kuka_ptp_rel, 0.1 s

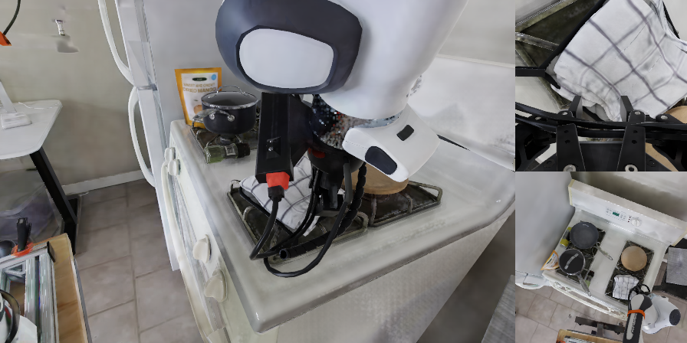R joints -8 -1 -16 -132 32 134 -7, 513 -154 87, 25 31 -92, 59 71 39, 45. Camera 225 -367 343, 51 68 -52, 81 -58 4

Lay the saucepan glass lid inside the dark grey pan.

PTP_REL {A1 -0.10, A2 -2.63, A3 -0.04, A4 0.34, A5 -3.30, A6 -1.47, A7 2.10}
GRIP(44.9)
